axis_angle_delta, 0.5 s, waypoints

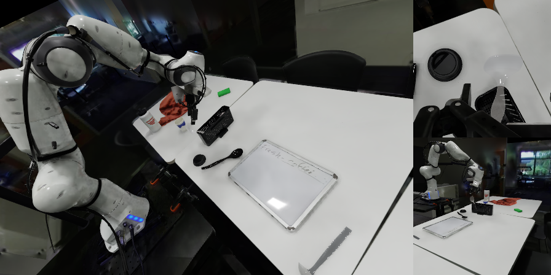R 505 136 210, -42 27 -86, 46 89 6, 86. Camera 224 -607 703, 29 71 -64, 67 -63 -39

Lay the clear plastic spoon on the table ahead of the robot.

position: -3.4 2.4 -6.7; rotation: -0.76 0.60 -0.24 0.8; gripper: 8.6
